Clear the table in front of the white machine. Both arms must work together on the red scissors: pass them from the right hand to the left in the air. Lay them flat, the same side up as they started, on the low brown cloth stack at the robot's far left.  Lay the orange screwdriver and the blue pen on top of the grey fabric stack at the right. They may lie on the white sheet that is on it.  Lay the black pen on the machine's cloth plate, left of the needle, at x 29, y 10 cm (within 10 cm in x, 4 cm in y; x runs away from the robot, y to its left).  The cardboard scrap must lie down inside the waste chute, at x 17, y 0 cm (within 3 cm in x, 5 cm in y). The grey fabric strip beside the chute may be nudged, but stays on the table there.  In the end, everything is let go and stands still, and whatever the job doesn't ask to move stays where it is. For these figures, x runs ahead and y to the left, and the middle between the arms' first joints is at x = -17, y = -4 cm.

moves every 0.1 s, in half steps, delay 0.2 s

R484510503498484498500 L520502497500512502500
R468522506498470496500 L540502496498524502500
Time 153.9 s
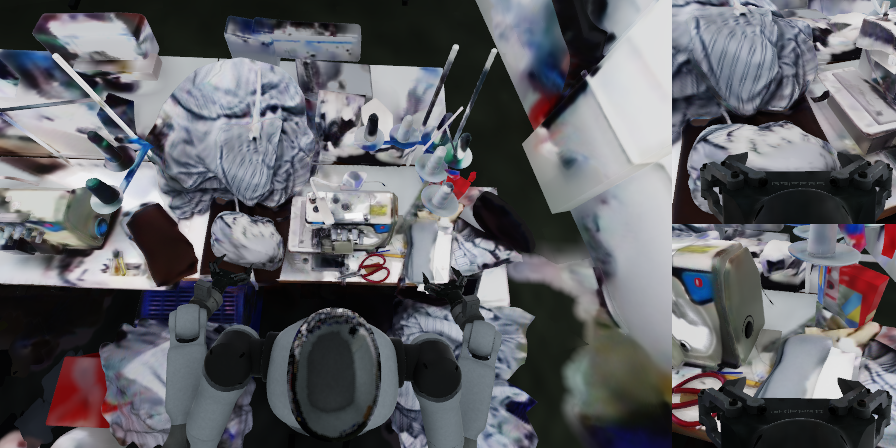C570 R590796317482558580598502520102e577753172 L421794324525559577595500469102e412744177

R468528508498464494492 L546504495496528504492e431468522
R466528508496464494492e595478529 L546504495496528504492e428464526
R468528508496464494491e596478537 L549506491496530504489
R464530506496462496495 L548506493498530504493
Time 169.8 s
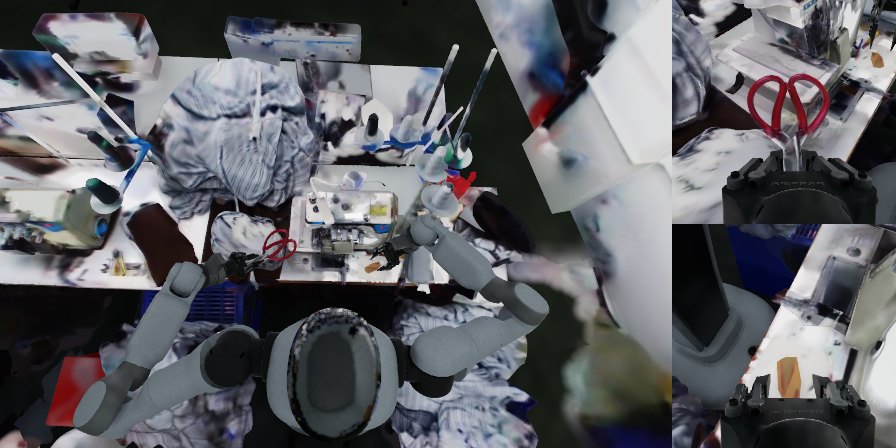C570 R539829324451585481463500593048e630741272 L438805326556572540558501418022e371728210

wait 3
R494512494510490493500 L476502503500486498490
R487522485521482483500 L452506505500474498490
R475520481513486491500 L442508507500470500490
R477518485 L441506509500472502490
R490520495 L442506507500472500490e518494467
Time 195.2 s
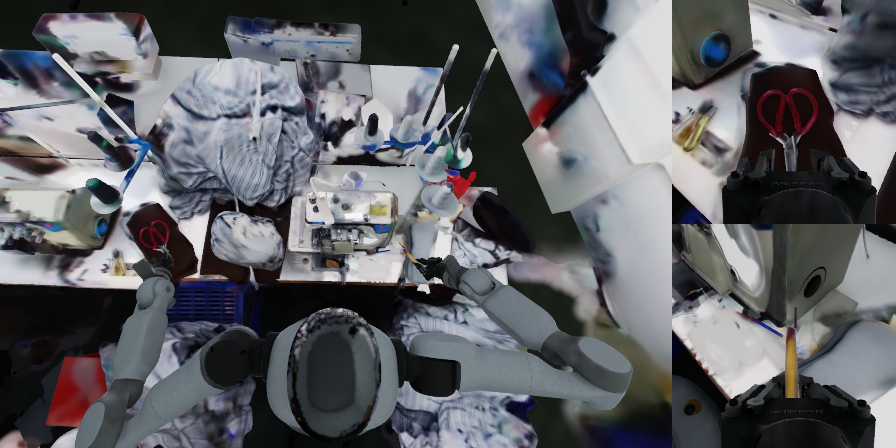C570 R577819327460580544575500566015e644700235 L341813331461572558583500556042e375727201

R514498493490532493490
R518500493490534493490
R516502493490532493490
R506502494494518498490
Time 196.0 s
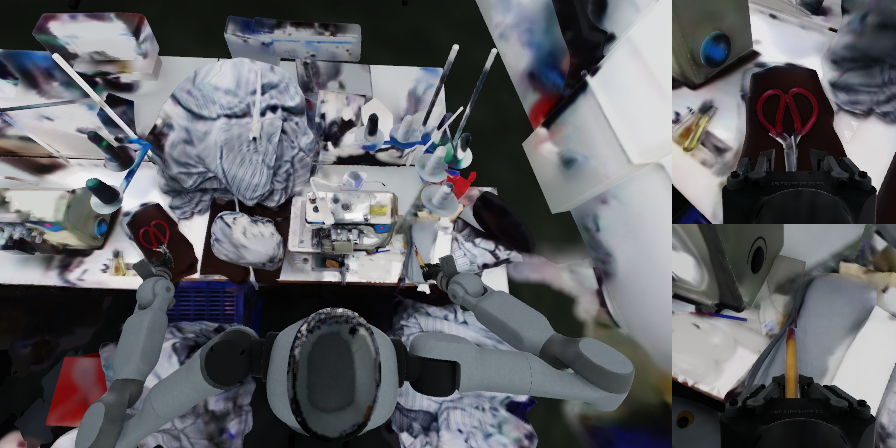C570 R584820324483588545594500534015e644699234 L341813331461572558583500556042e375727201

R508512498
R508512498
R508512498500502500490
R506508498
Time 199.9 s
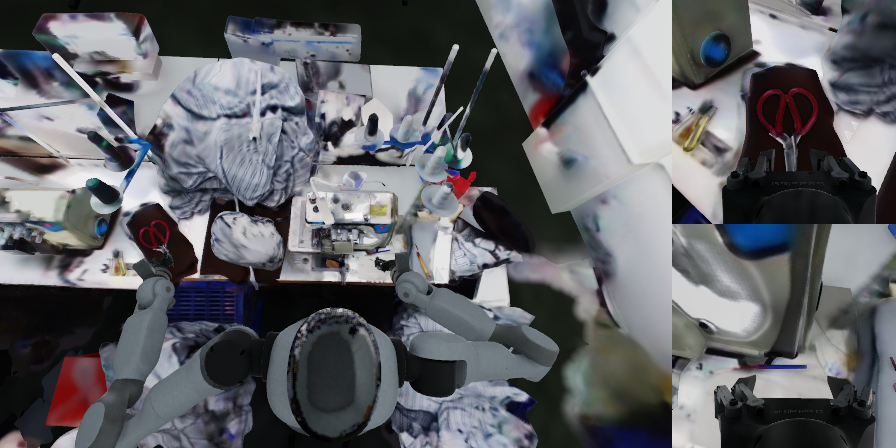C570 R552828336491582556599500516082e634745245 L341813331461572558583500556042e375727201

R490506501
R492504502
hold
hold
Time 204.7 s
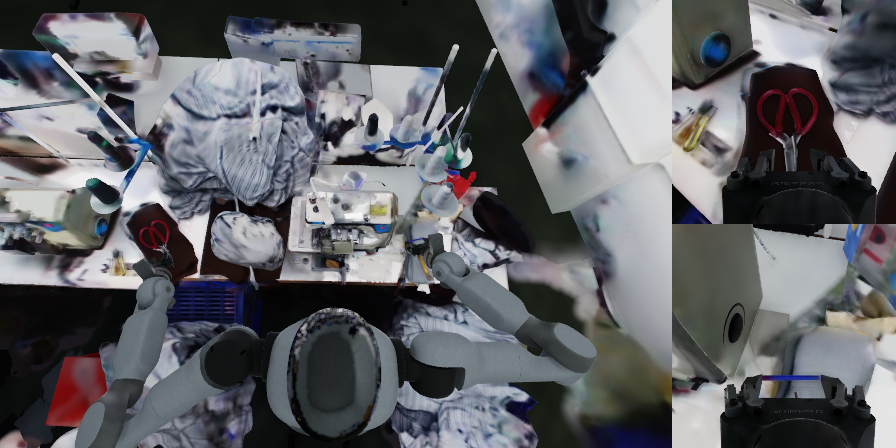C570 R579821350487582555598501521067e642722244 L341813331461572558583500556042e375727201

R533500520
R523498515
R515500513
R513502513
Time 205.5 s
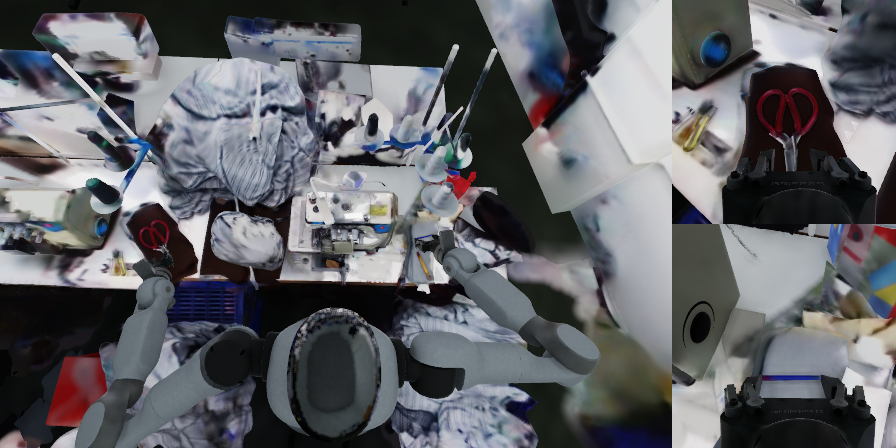C570 R588824353488582555598500522067e642721243 L341813331461572558583500556042e375727201

R502506508
R500502506
R496498504e502494506
R496498504
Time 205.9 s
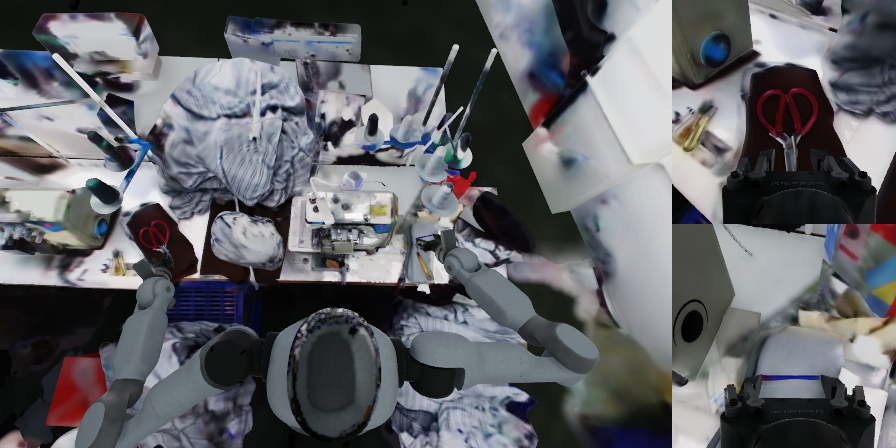C570 R590825354488582556598500522067e642721244 L341813331461572558583500556042e375727201

R498498504
R498496504
R498496504
R498498502
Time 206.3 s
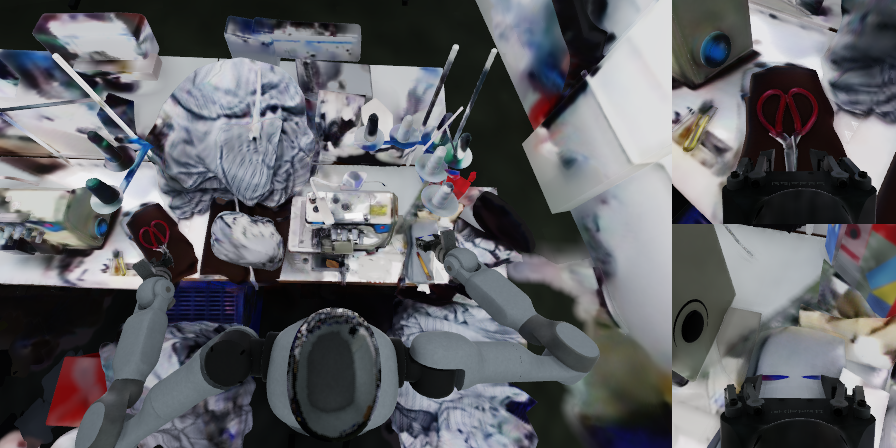C570 R589825354488582556598500522067e642721244 L341813331461572558583500556042e375727201

R498498502
R498498502
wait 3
R498500500500500500514
R500500500500500500513
R500500500500500500511
hold
R500500500
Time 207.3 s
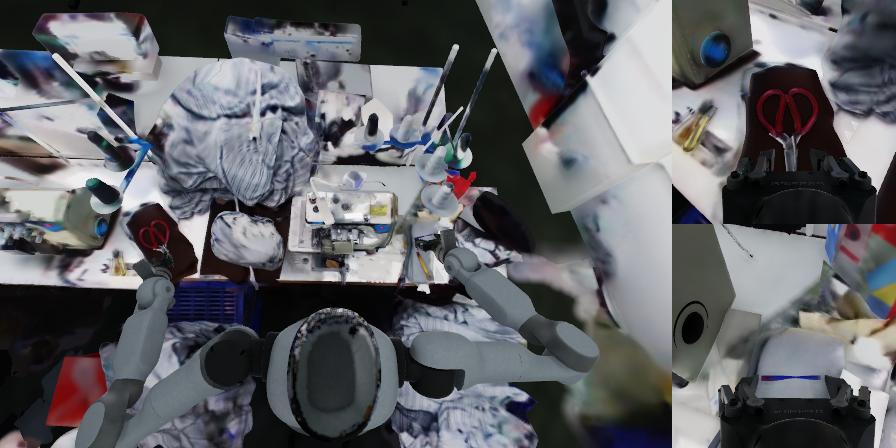C570 R589825355488582556598500522079e642721244 L341813331461572558583500556042e375727201

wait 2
R483470487500498500493
R467440474500494500493
R452450465500490500478
R446480459500488500482
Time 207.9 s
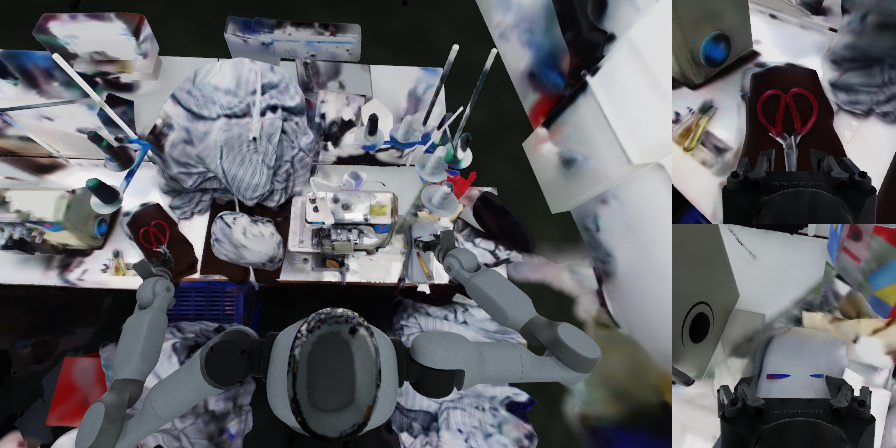C570 R587822353487582555597500523076e643719243 L341813331461572558583500556042e375727201

R441500449498488500488
R443506451498490498482
R438506455498488500484
R434508456498488502489
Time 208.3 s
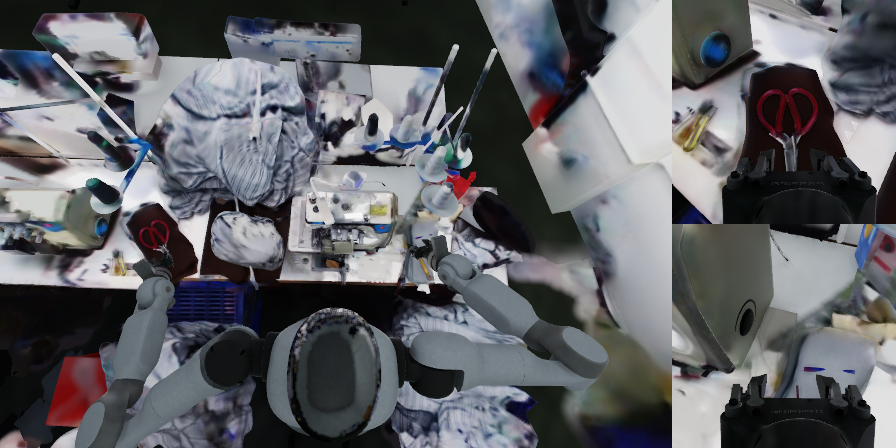C570 R577817345483582554596500529054e643716242 L341813331461572558583500556042e375727201

R435518472498490500492
R431528484498492500494
R432528490498492500500
R456518492
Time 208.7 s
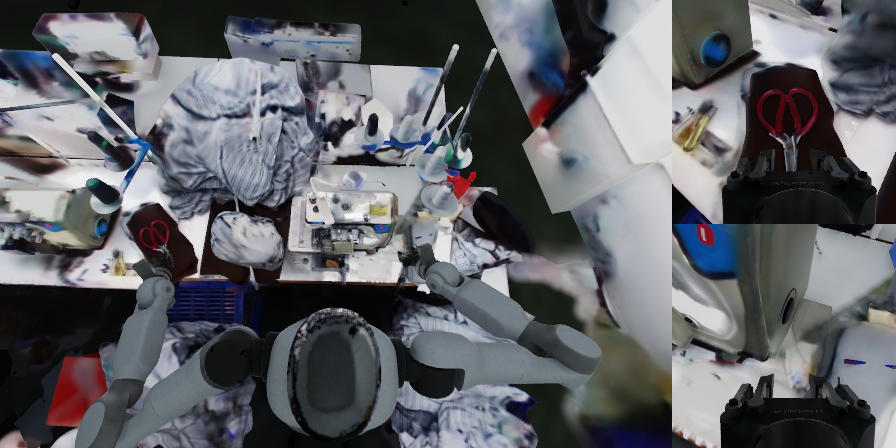C570 R563820339480583552593500536037e642721244 L341813331461572558583500556042e375727201

R468516500
R472520504
R470522502498496500500
R480518501
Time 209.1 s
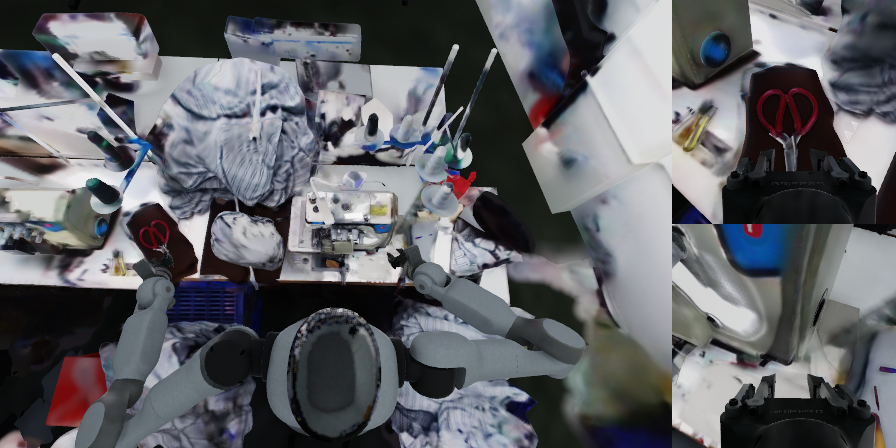C570 R555823338479583551592500539036e640729248 L341813331461572558583500556042e375727201

R486514503
R488510503e497502520
R490510501e499498522
R492508504
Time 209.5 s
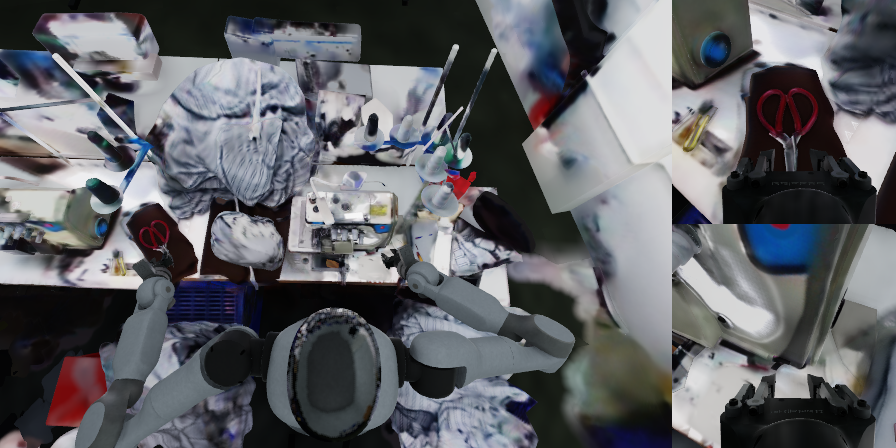C570 R550827338478583550592500540036e638734251 L341813331461572558583500556042e375727201

R492508504
R490508503
R492506504500498500500
R496504502e499494512
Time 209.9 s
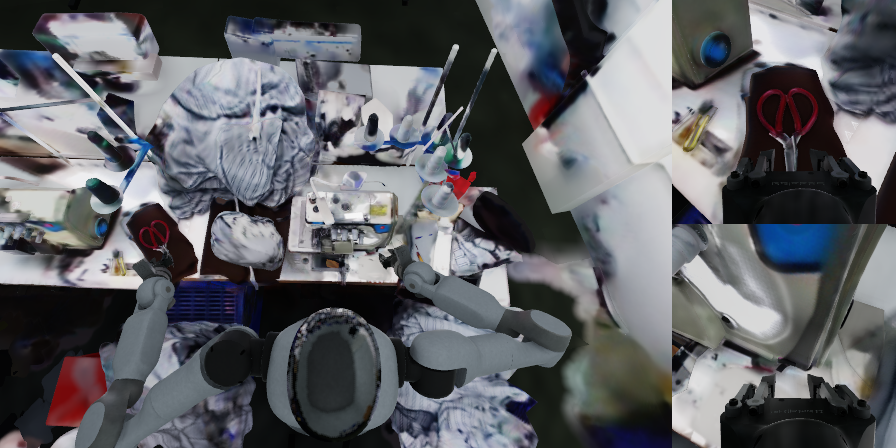C570 R548828339478583551592500540036e638734254 L341813331461572558583500556042e375727201

R502502502e501492510
R504502500
R506502500
R506502500
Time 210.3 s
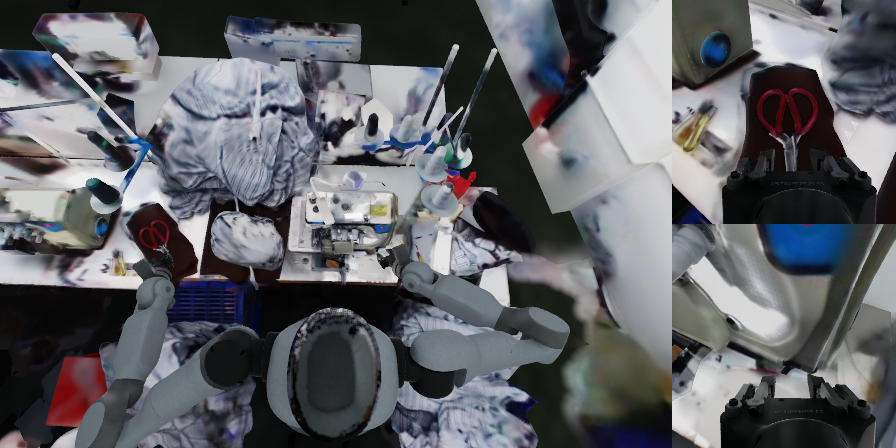C570 R547828339477583550591501541036e637734255 L341813331461572558583500556042e375727201

R506502500
hold
hold
hold
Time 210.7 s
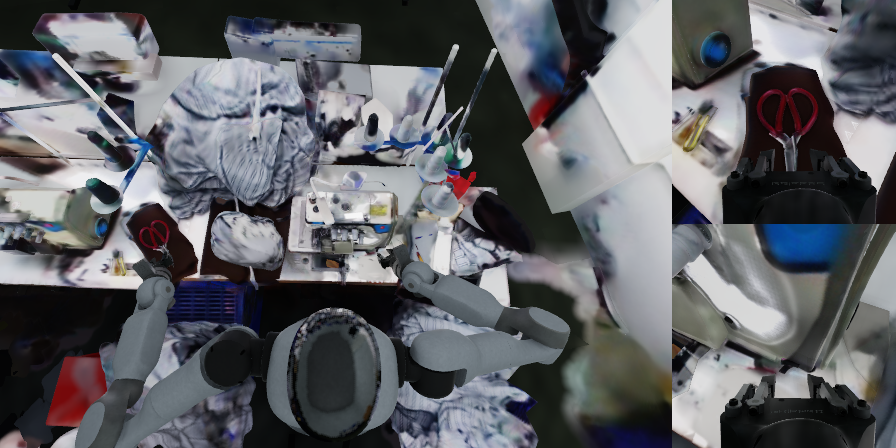C570 R548828339477583550591500541036e637734255 L341813331461572558583500556042e375727201

hold
R496514508
R493524514
R489526511500502500500
R494516506
R492514504
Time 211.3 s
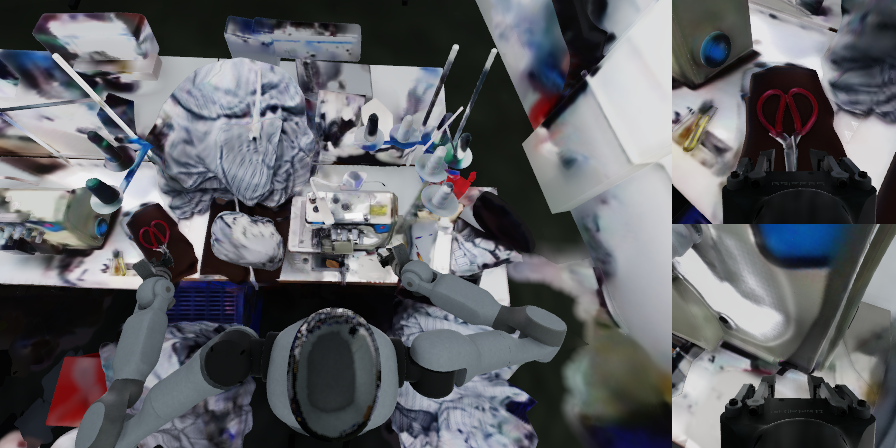C570 R548831341478583551591500541036e637736257 L341813331461572558583500556042e375727201

R494512508e497498520
R492514506e497496524
R494508506
R492508504
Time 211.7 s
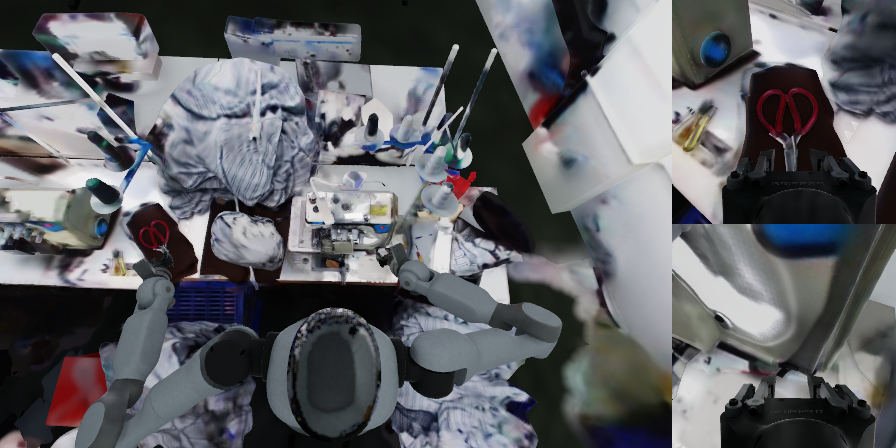C570 R547834342478583551592500540036e636738259 L341813331461572558583500556042e375727201

R492508506
R494508506
R494506506
R494506504e499494516
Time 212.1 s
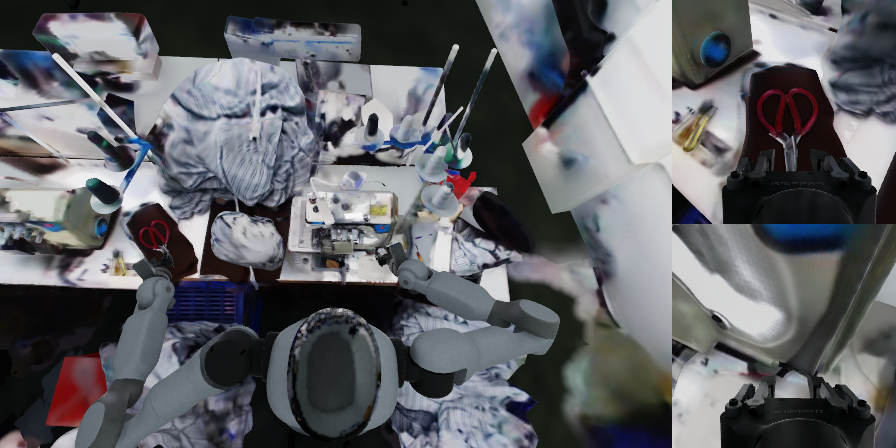C570 R547836343479584551592499540036e635738261 L341813331461572558583500556042e375727201

R494502502e499492516
R496500502
R496500502498500502464
R496500500498500502464
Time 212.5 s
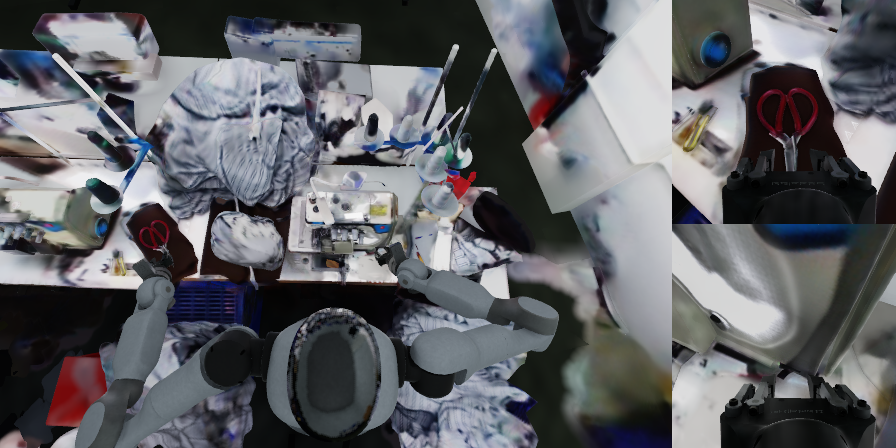C570 R546837344478583551592499540036e635737263 L341813331461572558583500556042e375727201

R498500500500500500474
R498500500500500500474
R496500500500498500474
hold
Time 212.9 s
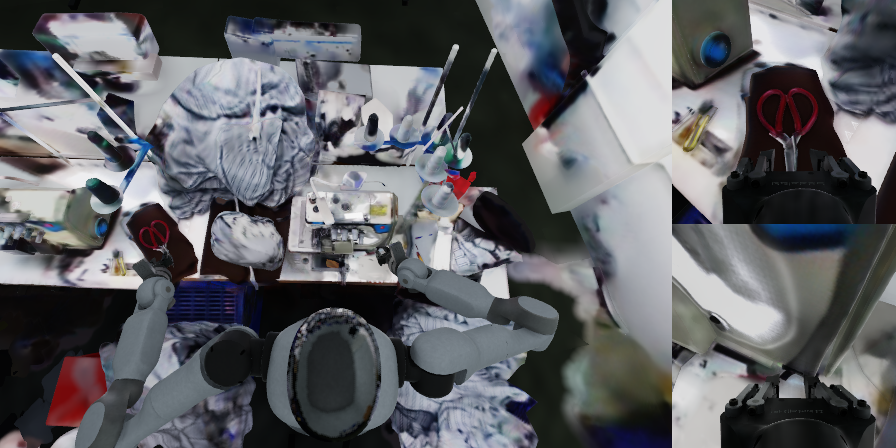C570 R546837344478584550592500540027e635737263 L341813331461572558583500556042e375727201

hold
hold
hold
R501460478
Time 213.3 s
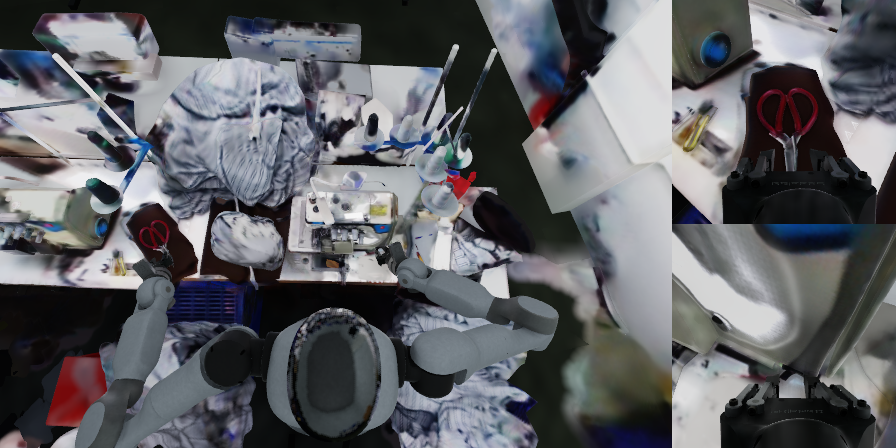C570 R546837344478584550591500540027e635736263 L341813331461572558583500556042e375727201

R500422456502496502490
R471402452508488504490
R446406457512484507490
R422414462512482509490
R418424465510484507490
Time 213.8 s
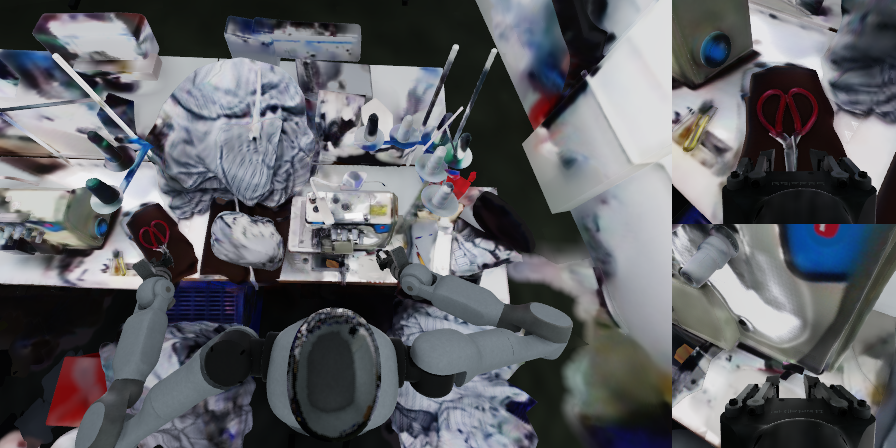C570 R541821335473581552589500546027e638731259 L341813331461572558583500556042e375727201

R417446477508488504490
R419464486506492504490
R423474488504494504490
R451484489
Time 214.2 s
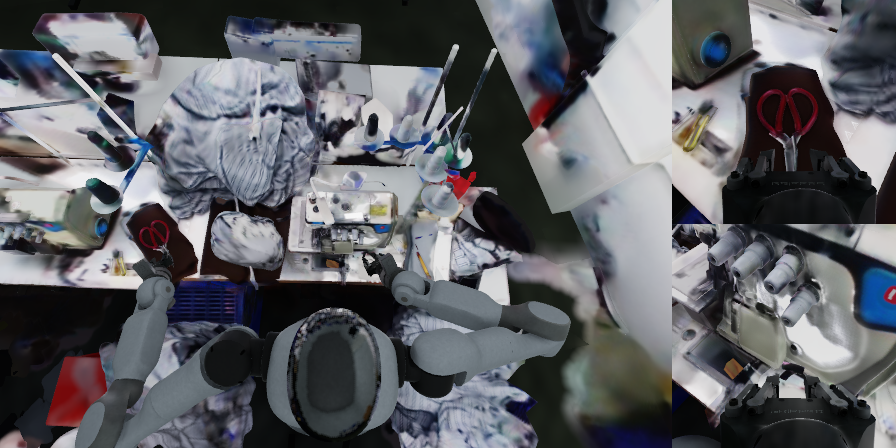C570 R526810331467577554585499553027e636734261 L341813331461572558583500556042e375727201

R448488491
R438490493500498500490e463532560
R418486492502494504490e452536571
R450490497
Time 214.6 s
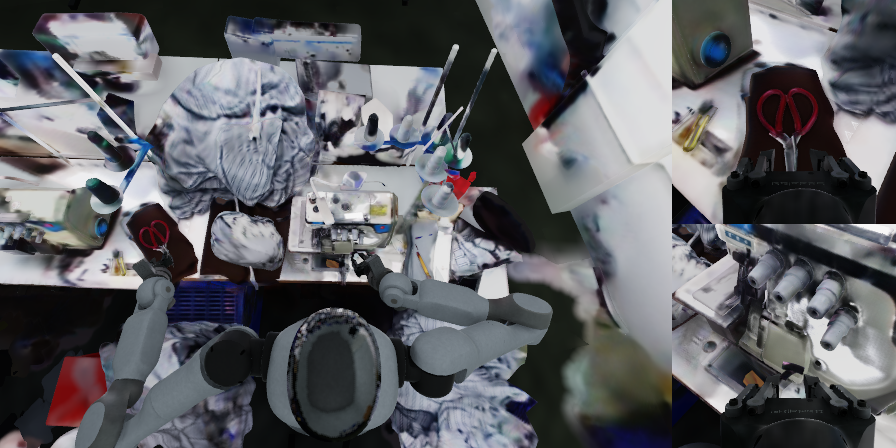C570 R517808330466577554584499554027e632740268 L341813331461572558583500556042e375727201

R452494499
R440492503500498500490
R422488500e436524577
R454490503e461496562
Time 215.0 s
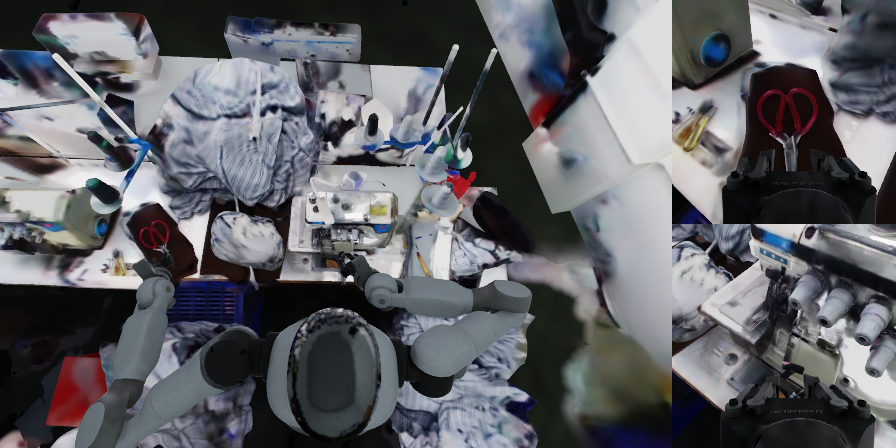C570 R503806329463576554582500557027e622746280 L341813331461572558583500556042e375727201

R454492507500496498490
R443494515496498498490
R423488516
R455490516e451486557
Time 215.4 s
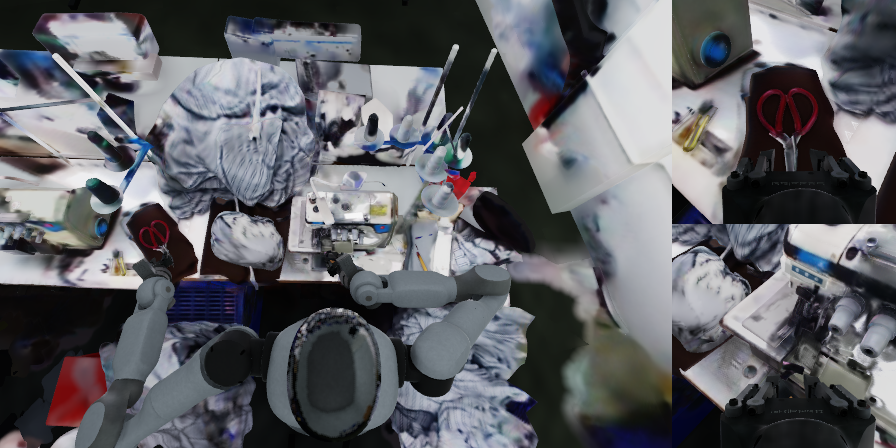C570 R492805330463577552581500558027e612748292 L341813331461572558583500556042e375727201

R455494516498500498490e448472563
R446494527496500494490
R428490530494498496490
R457492524e451470547
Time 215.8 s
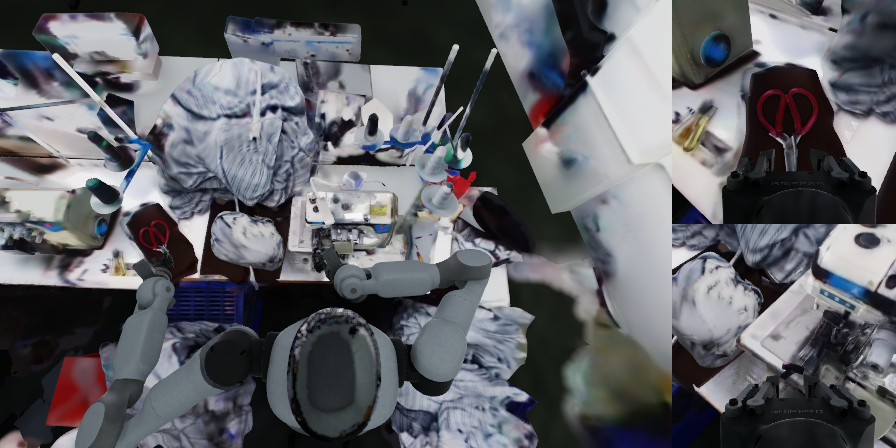C570 R481804333464579550581500558027e600747304 L341813331461572558583500556042e375727201

R465502526e460462544
R466512528498500496490
R463512526
R471506522498502498490
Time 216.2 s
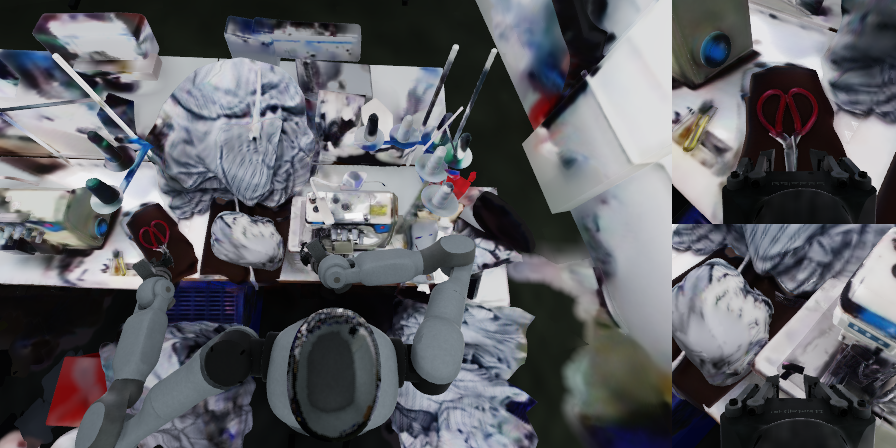C570 R472804337465581548581500559027e589744312 L341813331461572558583500556042e375727201

R483512517e479470523
R493516516e491464522
R501518516
R500516508
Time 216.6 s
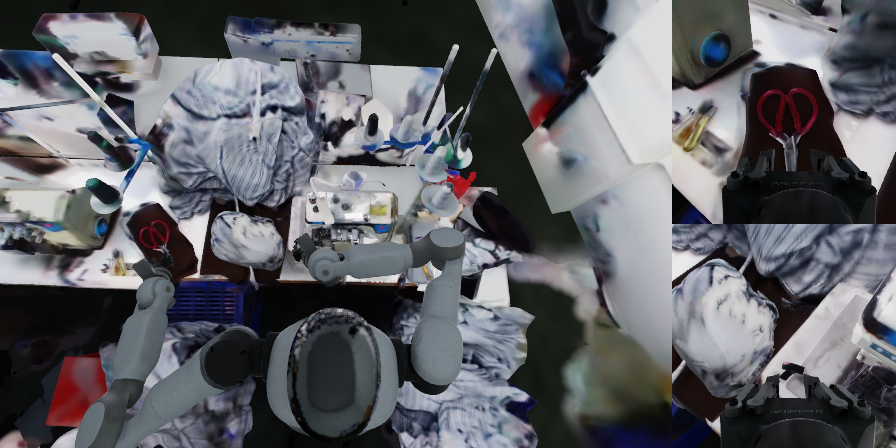C570 R468806341466581547582500558027e584741316 L341813331461572558583500556042e375727201

R498512508
R498512506e498490506
R498512504e498488506
R500510506
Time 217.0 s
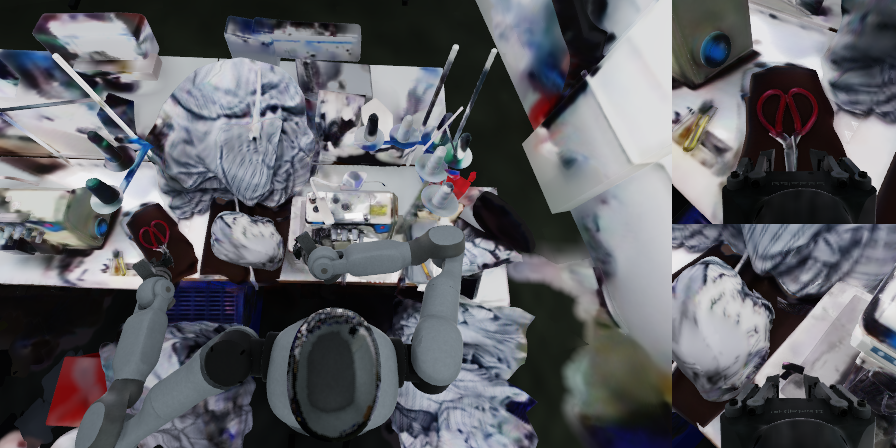C570 R467809343466582547582500558027e583739317 L341813331461572558583500556042e375727201

R498508504
R500504504
hold
hold
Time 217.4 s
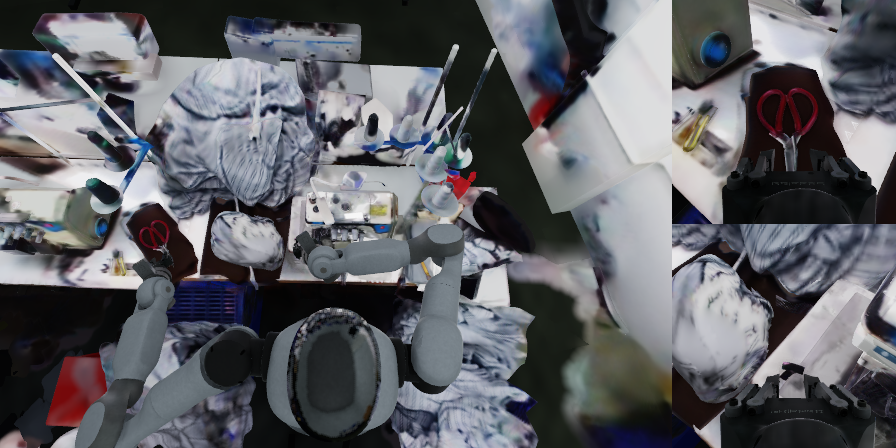C570 R467811344467582547582500558027e583738318 L341813331461572558583500556042e375727201

hold
R500500500500500500514
R500500500500500500512
R500500500500500500510
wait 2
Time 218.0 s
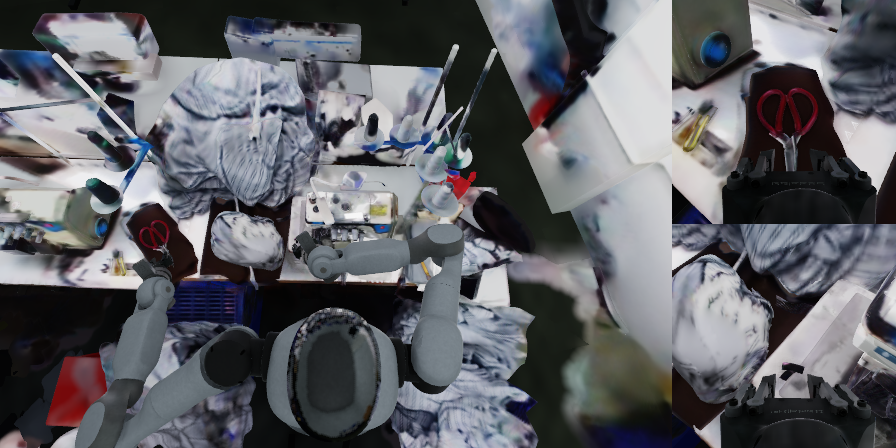C570 R467811344467582547581500558037e583738318 L341813331461572558583500556042e375727201

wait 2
R511474485
R522448469
R524428461
R522428461
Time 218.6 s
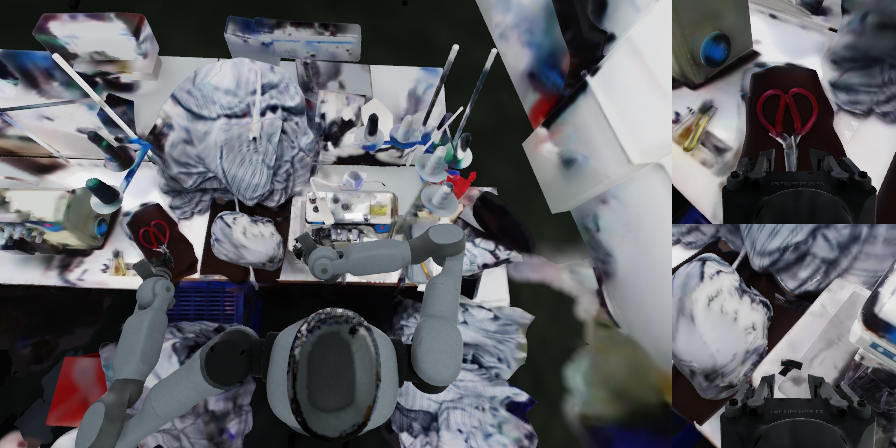C570 R470806341467582547582499558037e584737318 L341813331461572558583500556042e375727201

R511456477
R502482492e506482504
R502496500e502486504
hold
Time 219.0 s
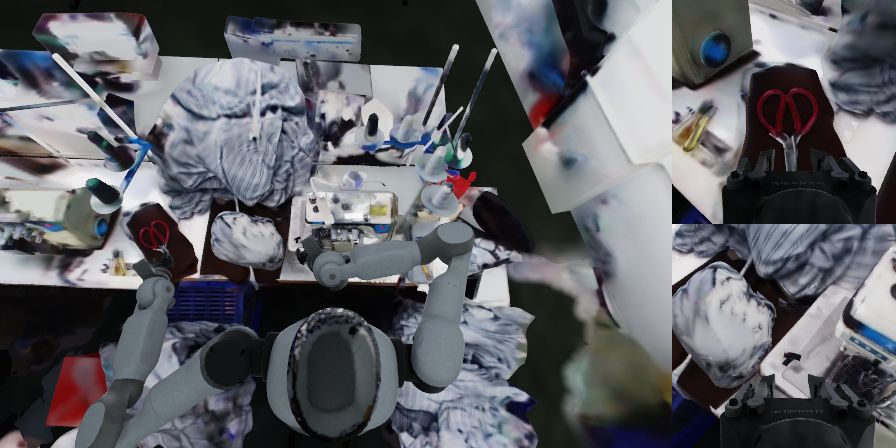C570 R472798336466582547582500558037e587733318 L341813331461572558583500556042e375727201

hold
hold
hold
hold
hold
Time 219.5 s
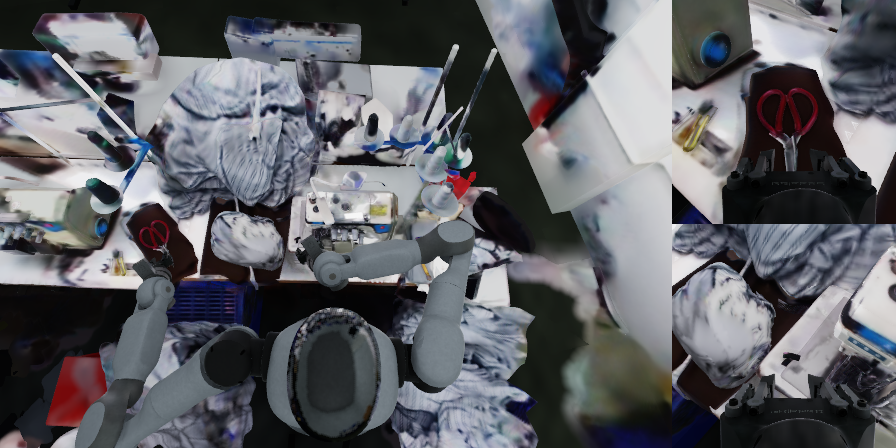C570 R472797336467582547582500558037e587732318 L341813331461572558583500556042e375727201

hold
hold
hold
hold
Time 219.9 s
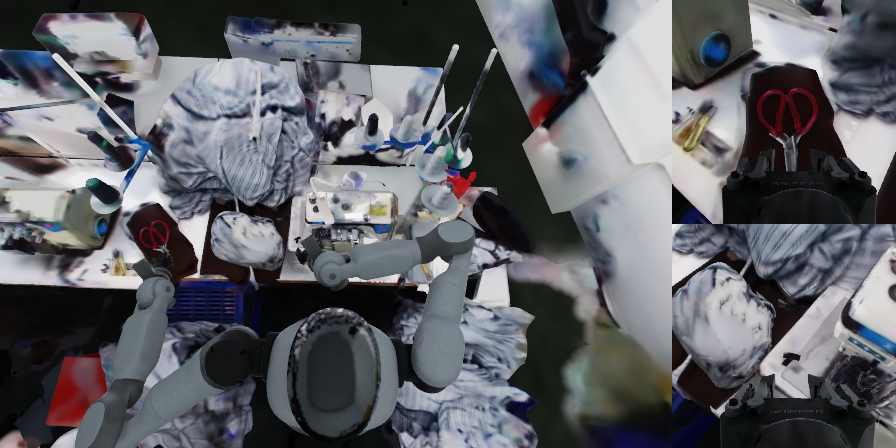C570 R472797336467582547581500558037e587732319 L341813331461572558583500556042e375727201

hold
hold
hold
hold
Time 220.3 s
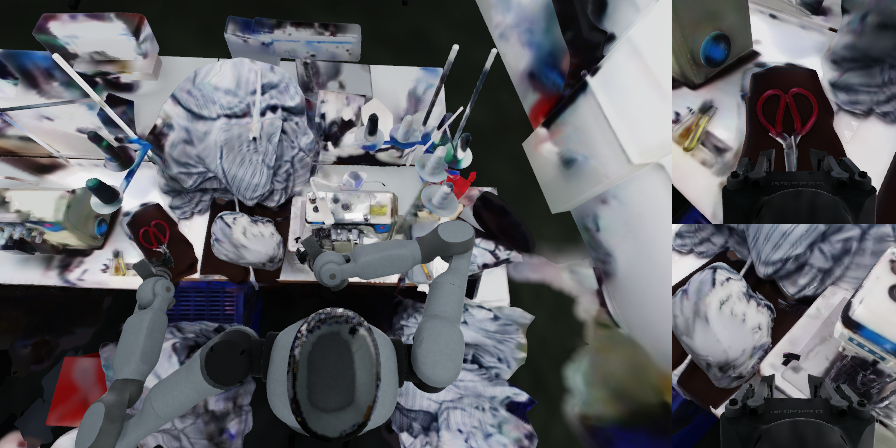C570 R472797336467582547581500558037e587732319 L341813331461572558583500556042e375727201

done
